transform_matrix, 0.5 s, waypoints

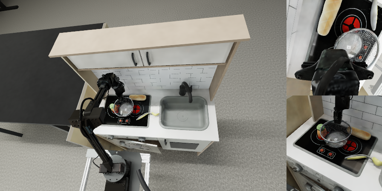R 343 29 71, -18 -4 -98, -93 -32 19, 4. Camera -10 -252 766, 45 20 -87, 7 -98 -19
matrix: 0.321 -0.929 -0.181 0.343 -0.947 -0.319 -0.044 0.029 -0.017 0.186 -0.982 0.071; gripper: 0.004

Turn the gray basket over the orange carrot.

matrix: 0.453 -0.855 0.251 0.335 -0.878 -0.379 0.292 0.036 -0.154 -0.353 -0.923 0.125; gripper: 0.000
